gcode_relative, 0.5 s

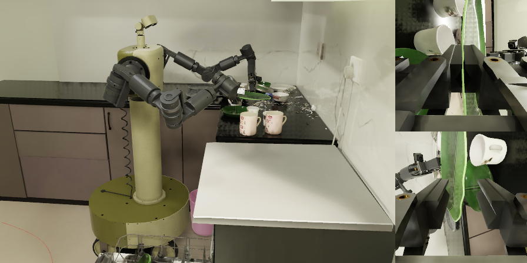R 504 -67 1005, 27 87 -42, -10 -41 -91, 32. L 579 127 985, 0 -92 -38, -16 -38 91, 2. Camera 480 -1775 1431, -10 93 -34, 99 11 0

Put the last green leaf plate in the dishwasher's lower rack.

T1 G91 G1 X1.8 Y3.9 Z-4.8 A0.6 B-0.3 C-0.7 S32.0
T2 G91 G1 X-0.6 Y-0.1 Z-0.5 A0.0 B0.0 C0.0 S0.0
